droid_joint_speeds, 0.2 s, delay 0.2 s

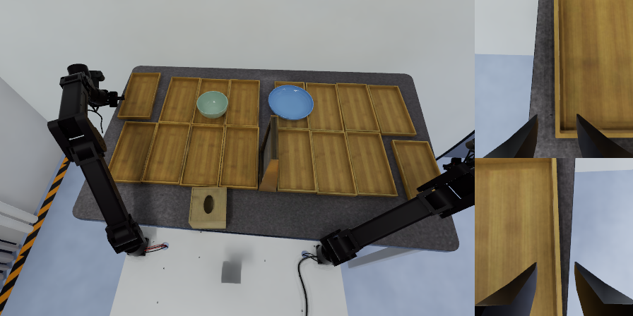R joints -65 145 138 -68 -27 -59, 295 -759 76, 49 -1 -87, -4 -100 -1, 31. L joints 26 138 127 -49 12 21, 542 520 83, 50 2 -86, 3 -100 -1, 31. Camera -135 -31 834, 50 3 -86, 4 -100 -1

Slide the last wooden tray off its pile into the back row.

[0.00, 0.00, -0.03, 0.04, 0.00, 0.00, 0.64, 0.00, 0.01, -0.02, 0.03, 0.00, 0.00, 0.65]
